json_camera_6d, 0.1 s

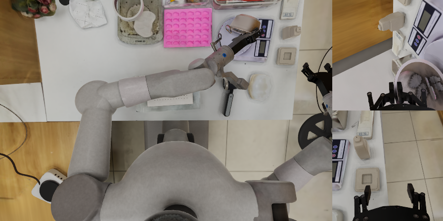R 553 -159 708, 5 -83 56, 100 4 -4, 70. L 301 -270 661, 75 -61 24, -41 -16 90, 7. Camera 863, -5 19 -98
{"right": {"position": [0.553, -0.159, 0.708], "rotation": [-0.015, -0.559, -0.829, 0.999, 0.035, -0.042], "gripper": 0.070}, "left": {"position": [0.301, -0.270, 0.661], "rotation": [0.511, 0.775, 0.372, -0.414, -0.157, 0.897], "gripper": 0.007}}

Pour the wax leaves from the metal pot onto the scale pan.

{"right": {"position": [0.553, -0.159, 0.708], "rotation": [-0.015, -0.559, -0.829, 0.998, 0.036, -0.042], "gripper": 0.071}, "left": {"position": [0.301, -0.262, 0.668], "rotation": [0.540, 0.709, 0.454, -0.447, -0.214, 0.868], "gripper": 0.000}}
